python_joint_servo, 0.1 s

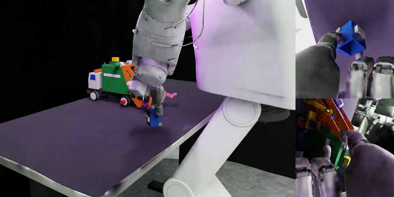R joints 101 -40 -30 70 -40 29 11, 484 -112 183, -49 69 -54, -82 -14 56, 29, tips -40 -76 199, -36 -111 197, -18 -75 99, 1 -78 91, 19 -87 80. L joints 56 -97 -9 132 -147 -7 -2, 218 227 70, 10 -6 -99, 79 -61 12, 35, tips -45 74 198, -44 120 199, -17 75 101, 3 76 93, 21 82 84. Camera -227 922 338, 54 -80 -26, -83 -56 0
right.servo_j([1.759, -0.700, -0.520, 1.220, -0.701, 0.511, 0.184])
right.gripper.move(0.029)
right.move_thumb(-0.040, -0.076, 0.199)
right.move_index(-0.036, -0.111, 0.197)
right.move_middle(-0.018, -0.075, 0.099)
right.move_ring(0.001, -0.078, 0.091)
right.move_little(0.019, -0.087, 0.080)
left.servo_j([0.969, -1.687, -0.155, 2.302, -2.559, -0.114, -0.042])
left.gripper.move(0.035)
left.move_thumb(-0.045, 0.074, 0.198)
left.move_index(-0.044, 0.120, 0.199)
left.move_middle(-0.017, 0.075, 0.101)
left.move_ring(0.003, 0.076, 0.093)
left.move_little(0.021, 0.082, 0.084)

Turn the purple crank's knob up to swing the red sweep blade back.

right.gripper.move(0.031)
right.move_thumb(-0.039, -0.077, 0.199)
right.move_index(-0.035, -0.110, 0.197)
left.servo_j([0.983, -1.663, -0.133, 2.310, -2.559, -0.085, -0.005])
left.gripper.move(0.000)
